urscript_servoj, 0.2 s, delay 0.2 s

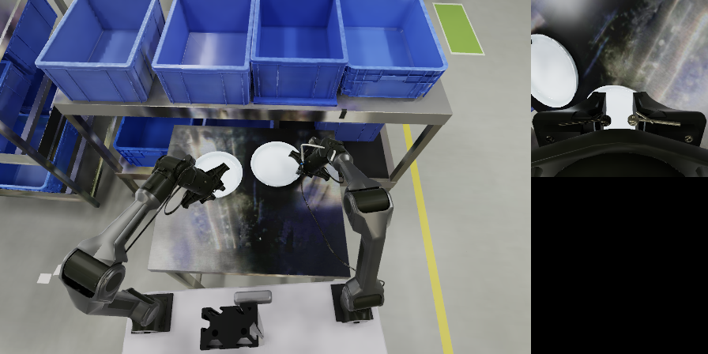R joints 7 120 -87 22 50 23, 446 -189 26, 18 32 -93, 46 81 37, 3. L joints -29 89 -77 -11 64 -61, 299 96 186, 20 -29 -93, -54 76 -36, 26. Camera -97 -35 965, 49 -2 -87, -4 -100 0
servoj([0.1164, 2.0918, -1.5132, 0.3823, 0.8707, 0.4021]) # right
rq_move(245) # right
servoj([-0.5014, 1.5528, -1.3474, -0.1857, 1.1091, -1.0606]) # left
rq_move(178) # left

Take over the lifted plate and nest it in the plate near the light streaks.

servoj([0.1404, 2.0225, -1.5265, 0.3512, 0.9464, 0.4778]) # right
rq_move(255) # right
rq_move(177) # left
